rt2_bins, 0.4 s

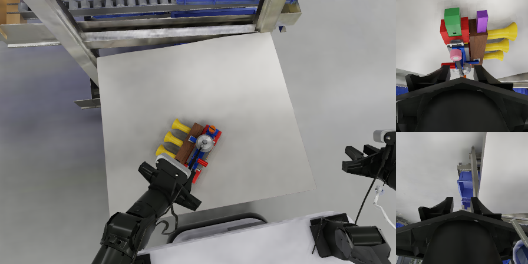R 207 -326 153, 57 -7 -82, 11 99 -1, 32. L 246 101 112, 50 -50 -71, 71 70 1, 36. Camera 161 84 750, 27 -6 -96, -19 -98 1

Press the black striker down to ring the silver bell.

0 128 128 128 128 128 128 161 129 126 130 128 128 126 147
